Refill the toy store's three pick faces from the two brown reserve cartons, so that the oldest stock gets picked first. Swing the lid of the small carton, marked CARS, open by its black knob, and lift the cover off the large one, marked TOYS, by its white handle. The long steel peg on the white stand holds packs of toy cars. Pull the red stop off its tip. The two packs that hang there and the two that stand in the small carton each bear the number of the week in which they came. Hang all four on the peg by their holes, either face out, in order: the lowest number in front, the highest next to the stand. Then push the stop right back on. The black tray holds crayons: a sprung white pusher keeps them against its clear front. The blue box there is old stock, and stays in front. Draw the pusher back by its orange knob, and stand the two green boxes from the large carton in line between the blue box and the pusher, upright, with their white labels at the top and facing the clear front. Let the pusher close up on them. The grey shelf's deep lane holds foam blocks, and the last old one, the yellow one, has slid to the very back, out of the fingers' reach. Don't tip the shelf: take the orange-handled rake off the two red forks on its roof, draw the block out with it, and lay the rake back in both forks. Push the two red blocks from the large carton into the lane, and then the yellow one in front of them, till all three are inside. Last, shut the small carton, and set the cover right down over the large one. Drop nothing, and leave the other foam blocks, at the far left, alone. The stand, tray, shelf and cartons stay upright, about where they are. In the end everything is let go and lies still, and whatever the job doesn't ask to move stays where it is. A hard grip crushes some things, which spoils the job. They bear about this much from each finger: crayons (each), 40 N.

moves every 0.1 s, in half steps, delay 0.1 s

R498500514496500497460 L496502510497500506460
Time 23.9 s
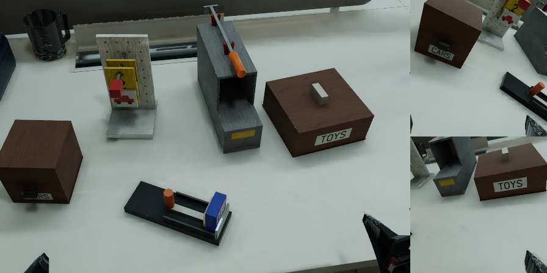C547 R562624334456524587589526537088 L440628315511529595590457502088

R495498528493500495460 L493504519494502509460
R491488561490500488471 L484500544492504523471
R486478591489498482491 L478494565490508533490
R481474621484498477500 L468496590486512544500
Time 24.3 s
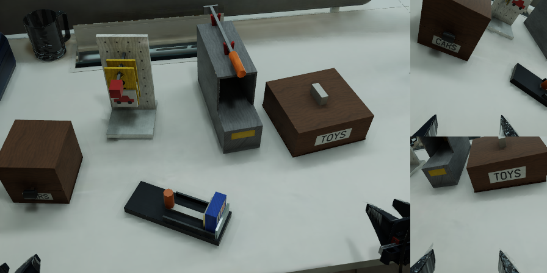C547 R561627342458537583591525534046 L438632319511540591593463504047

R478476636480498474500 L464498603483514552500
R479482641475498471500 L465500595481512549500
R480492637469498470500 L470504580482510546500
R481498631465498469500 L479508551486506532500
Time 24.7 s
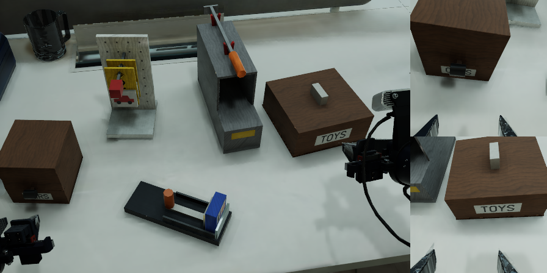C547 R557624368465556575594514532045 L433633337506555584599490500046

R482504627463498469500 L487508530490504521500
R485504609466498472500 L494504513494504511500
R488506591470500474500 L497498506499502506500
R494506560477500482500
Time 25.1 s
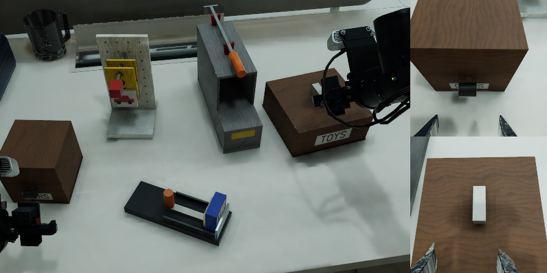C547 R553624394477576561595504531045 L431635342502560580600501497046

R496504534484500487500
R500502510489500494500
hold
hold
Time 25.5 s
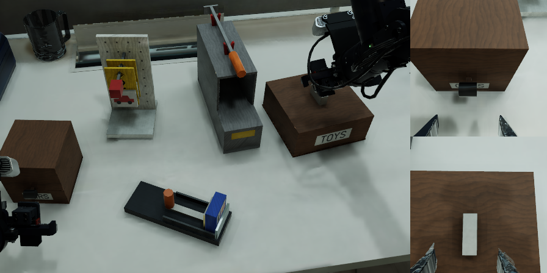C547 R552625400483583554595500531045 L431635342501560580600502497046

hold
hold
hold
hold
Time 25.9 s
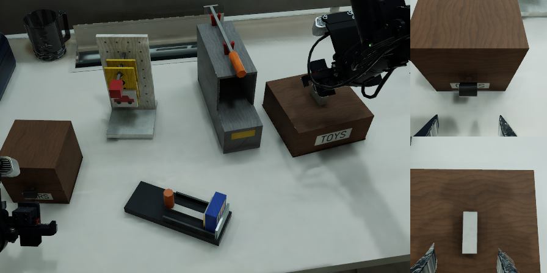C547 R552625400483583553595500531045 L431635342501560580600502497046

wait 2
R497510506500498500494 L500506512
R496520511502498500494 L500512522
R494532521 L498520534
R491540527 L499524542
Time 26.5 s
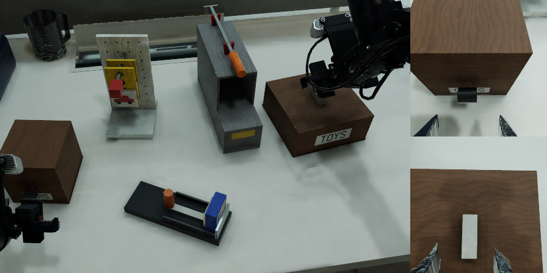C547 R552627401483583553595500531040 L431636345501560580600503496046

R492538523 L497522540
R495528519 L498516534
R498510514 L499506518
R497502508 L501502506
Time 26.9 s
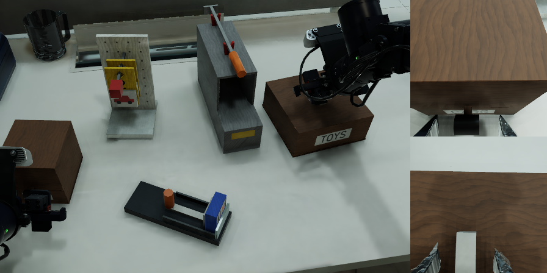C547 R551634405483583553595500532040 L430640352501560580600503496046

R497496504
R497496504
R499496504
R500496502
R498498502
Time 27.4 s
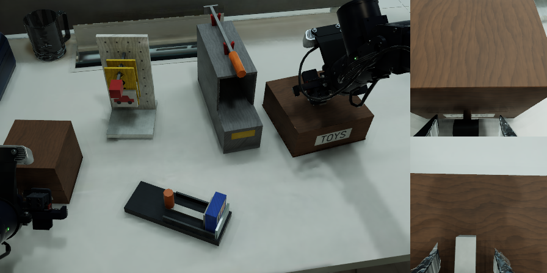C547 R551634405482583553595500532040 L430640352501560580600503496046

hold
hold
hold
R500500500500500500460 L500502500500498498460
R500500500500500500460 L500500500500498498460
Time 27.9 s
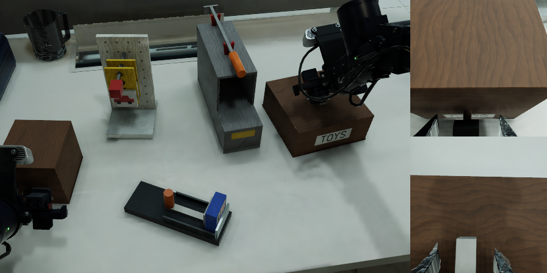C547 R551634406482583554595500532032 L430640352501560580600503497039

R500484500500500500475 L498486500500498500469
R500468498500500500487 L500472502500500500484
R500434498500500500487 L499450508498500500484
R498406498502500500487 L500436514498500500484
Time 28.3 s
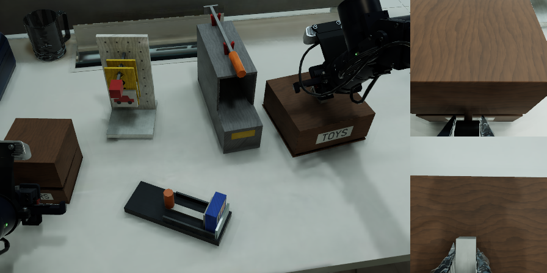C547 R551631405483583552595500532014 L430637353501560580600502497018

R501402492 L501430527
R505414483 L500434533
R511450451 L501442541
R517476426 L500450545
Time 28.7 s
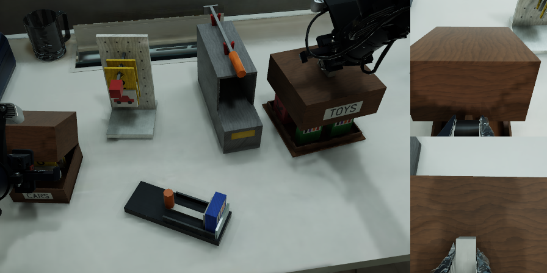C547 R551616404482583554595500532014 L430624359501559581600502497018

R522488396 L499458551
R527492381 L501464555
R529492371 L500474559
R529492371 L501480561
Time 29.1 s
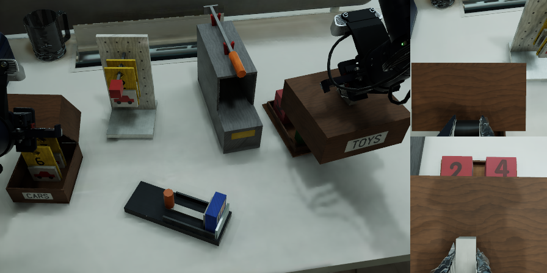C547 R556615382482584552595500532014 L430615370501559581600502497018

R527500383504502501490 L501488561
R527510393 L500496559
R521538425 L500502545
R515560452 L499504530
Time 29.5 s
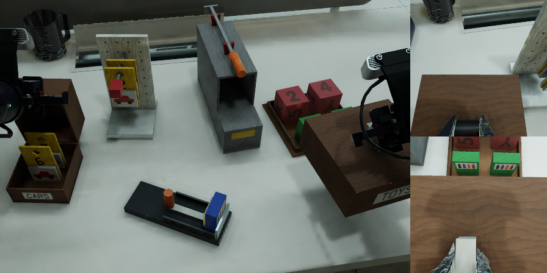C547 R561616359482583553595500533014 L431612382501559581600502497018

R507580483 L500506512
R502584502 L500504502
R500560512 L498504498
R500536512 L498504498
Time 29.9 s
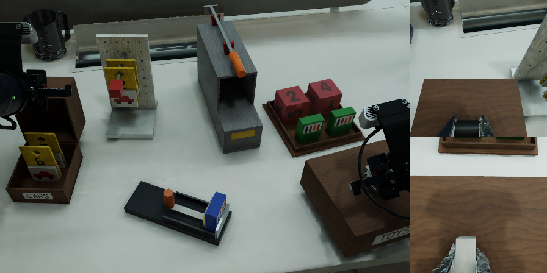C547 R562632353482584551595500532014 L431613385501559581600502497018

R500512512 L498504498
R501504508 L498504498
R501500504 L498504498
hold
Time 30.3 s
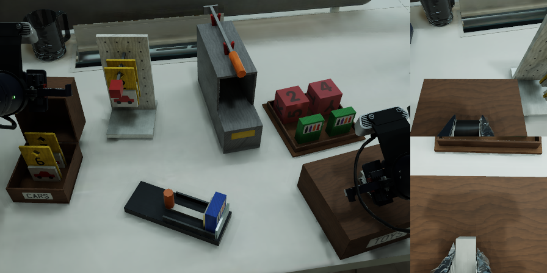C547 R562635355482583553595500532014 L431613385501559580600502497018

hold
hold
hold
hold
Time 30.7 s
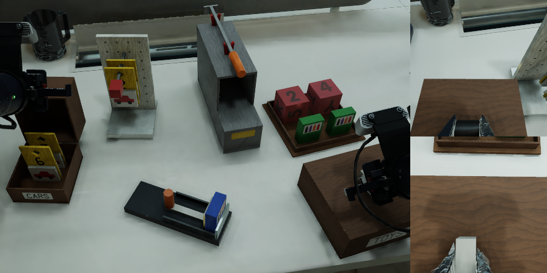C547 R562635355482582554595500532014 L431613385501560580600502497018

hold
R502500500498500500540 L500502498500500500529
R500500500498500500540 L500502500500500500529
R500500498498500500537 L500500500500500500522
R500500498498500500517 L501492504
R502500498498500500505 L501492504
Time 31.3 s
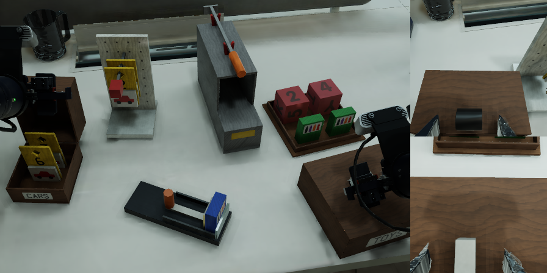C547 R562635355482582554595500532056 L430614385500561579600502498045

L501490504
L504492503
L502492502
R498484500 L502486488
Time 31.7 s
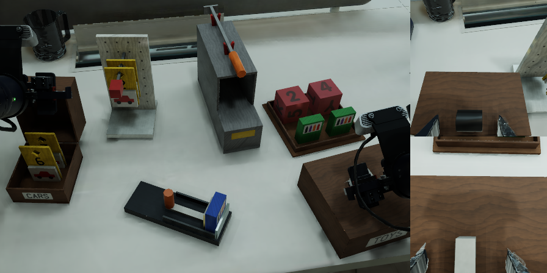C547 R562635355482583553595500532059 L430614385500561579600502498045

R498468500 L504480474
R499450508504500501500 L523484459
R500442514 L545492451496500499500
R496458544508500503500 L581506441490498498500
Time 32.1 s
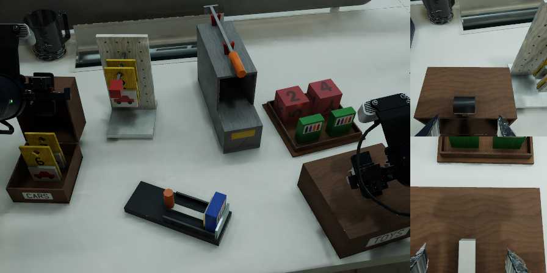C547 R562628356482582554595500532059 L433611380501560580600502497045

R493480572513500504500 L602510430488494498500
R490498594517500505500 L606516429488494498500
R487492609523500508500 L595516431488492500500
R488490589521498508500 L564512450490492500500
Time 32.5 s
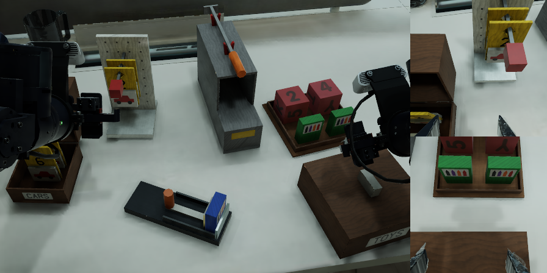C547 R560625367481579559595500531059 L451611370502563577600502496045

R492490559515498505500 L539510464494492501500
R495490530510498504500 L509508481496494501500
R498494514 L500506490
R499496506 L495504495
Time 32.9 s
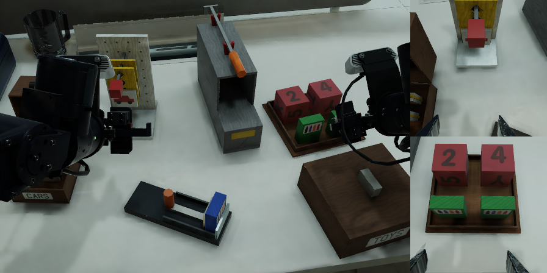C547 R559625380478573565595500531059 L462612363500566575600502498045

R499496504 L494502497
L494502497
L495502495
L496502497
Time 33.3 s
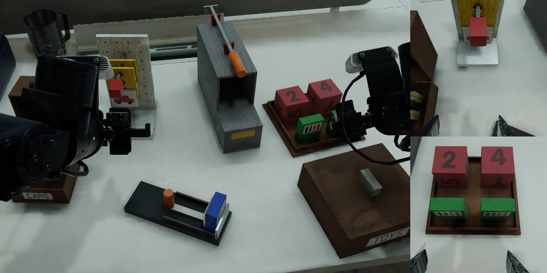C547 R559624380478572566595501531059 L461613363500567575600502499045

hold
hold
hold
L502502514
L503502531
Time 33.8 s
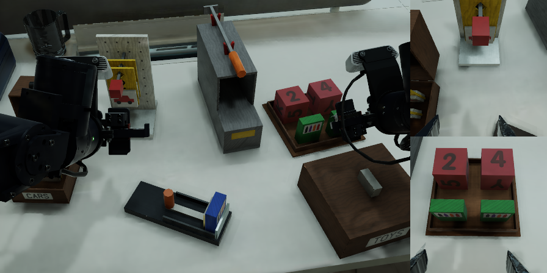C547 R559624380478572566595501532059 L461613363499567574600502499045

L507504566
L510504593
L512506592
L513504579
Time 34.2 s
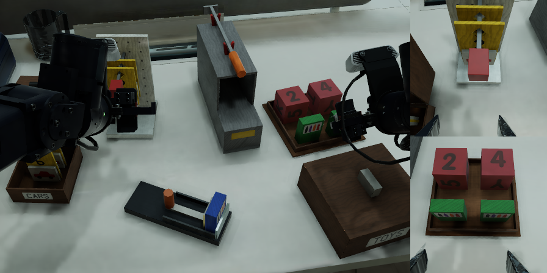C547 R559624380478572566595501532059 L461614376498567574600502501045

L510502557
L509502544
L506502523
L505502509
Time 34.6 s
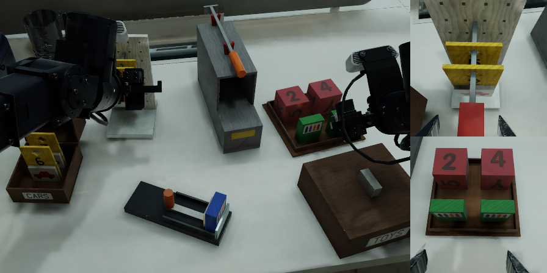C547 R559624380478572566595501532059 L462614386498567574600502501045

L504500503
L504500503
L506498503
L506498503
hold
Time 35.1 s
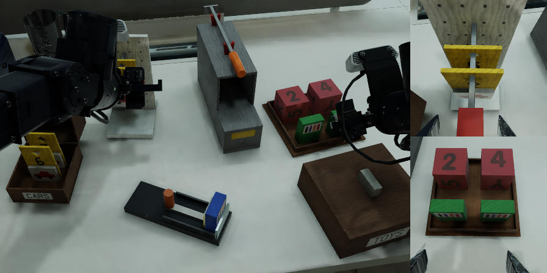C547 R559624380478572566595501532059 L462615387498567574600502500045

hold
hold
hold
hold
L500502500502500500460
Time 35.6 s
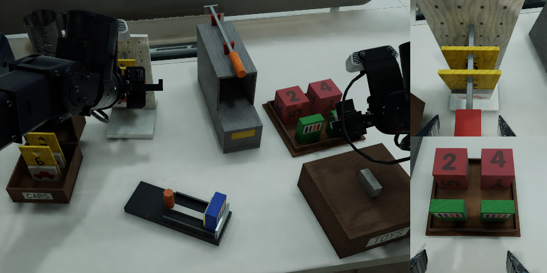C547 R559624380478572566595501532059 L463615387499567574600502500045

L500500500502500500460
L500500500502500500470
L500498500500500500484
L500498500500500500484
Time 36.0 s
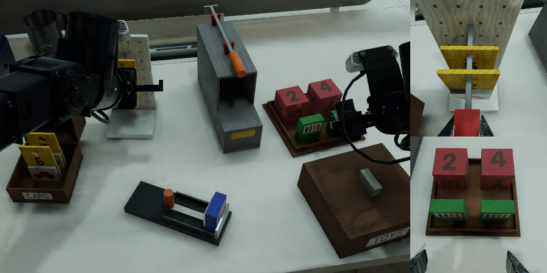C547 R559624380478572566595501532059 L463615387499567574600502499017

L498500500500500500484
L500500490
L501500482
L501500472
L499500469
L515500474
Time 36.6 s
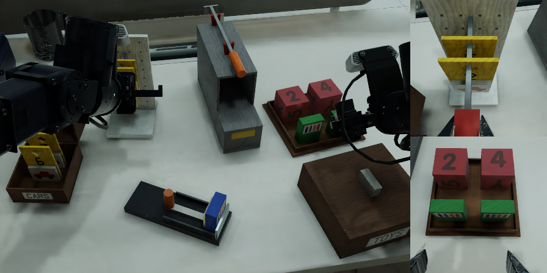C547 R559624380478572566595501532059 L463615383499567574600502499017

L528500479
L540506483
L539514485
L522544492
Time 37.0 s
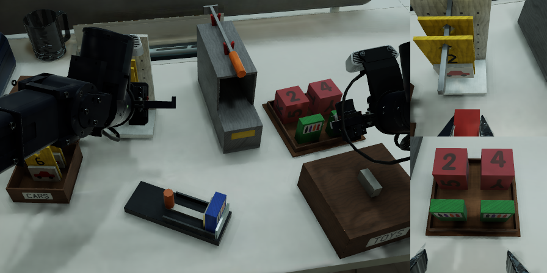C547 R559624380478572566595501532059 L469616379500567574600503497017

L506572499
L497606504
L497622508
L499610508
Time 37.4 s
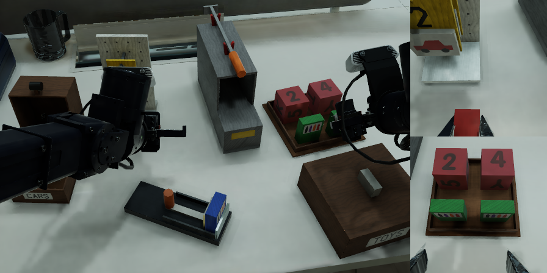C547 R559624380478572566595501532059 L471632378499568573600503498017

L499590508
L498554510505498497490
L497534508
L499514504
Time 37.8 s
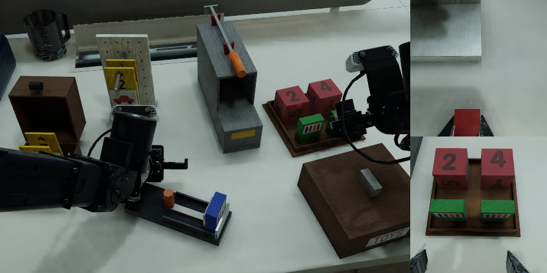C547 R559624380478572566595501532059 L471649378499568574600503498017

L500506502
hold
L500504500
L500504500
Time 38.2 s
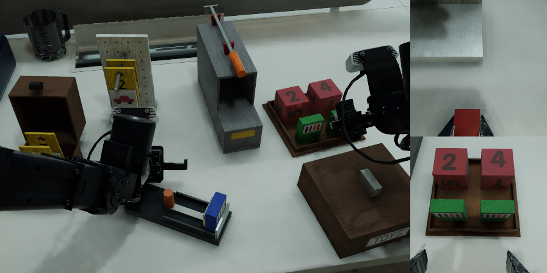C547 R559624380478572566595501532059 L471649379499567574600503499017

L500504500
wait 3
L500500500500498500540
L500500500500500500540
L500482500500500500540
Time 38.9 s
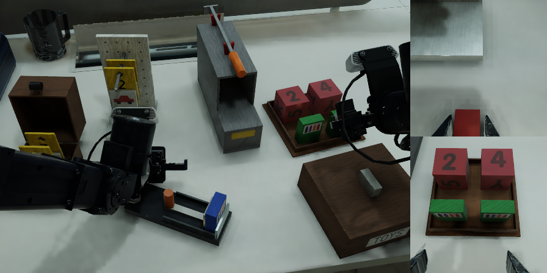C547 R559624380478572566595501532059 L471650379499567574600502499034

L500464500500500500520
L500420498500500500506
L500380498
L499358496
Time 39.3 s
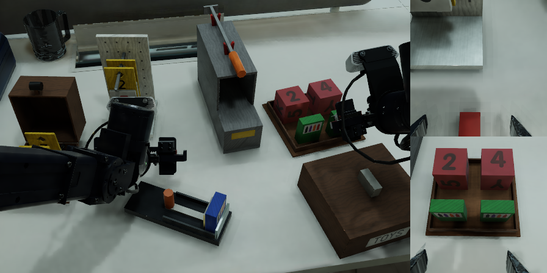C547 R559624380478572566595501532059 L471641379499567574600502499064

L495358493
L480386497
L467412502
L457450523495500503500
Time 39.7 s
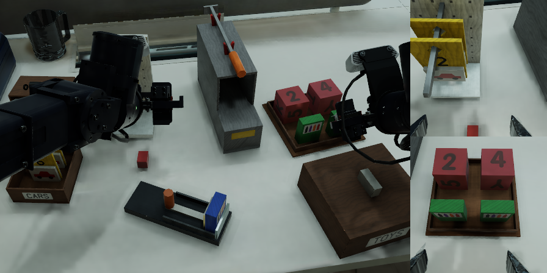C547 R559624380478572566595501532059 L470615381500566576600501499064

L456472543
L475490548
L491504541
L502502521
